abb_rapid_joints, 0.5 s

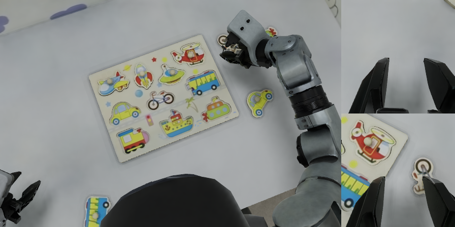R joints -41 -42 3 15 8 48 50, 366 -228 60, 57 34 -75, 52 -85 1, 39. L joints 8 53 33 -20 -12 42 -70, 218 269 82, 49 -45 -74, -68 -73 0, 39. Camera 107 3 712, 23 -8 -97, -32 -95 0
T_ROB_R: MoveAbsJ [-41.3,-42.4,3.0,14.9,8.3,47.8,49.8], vmax, fine, tool0;
T_ROB_R: g_MoveTo 39.3;
T_ROB_L: MoveAbsJ [7.6,53.2,32.9,-19.7,-11.6,42.0,-70.4], vmax, fine, tool0;
T_ROB_L: g_MoveTo 39.1;

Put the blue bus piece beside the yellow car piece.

T_ROB_R: MoveAbsJ [-32.4,-42.2,14.1,-16.9,9.9,52.3,54.0], vmax, fine, tool0;
T_ROB_R: g_MoveTo 39.7;
T_ROB_L: g_MoveTo 39.5;
